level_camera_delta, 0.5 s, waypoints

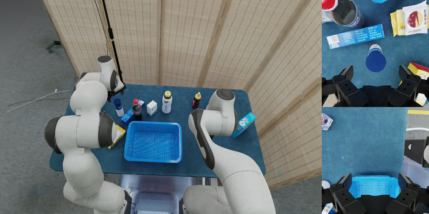R 257 892 431, 0 100 1, -4 1 -100, 85. L -266 987 708, 0 100 0, -74 0 -67, 85. Camera 1206, 2 84 54, 100 -2 0

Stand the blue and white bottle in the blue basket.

L498556501500500500500
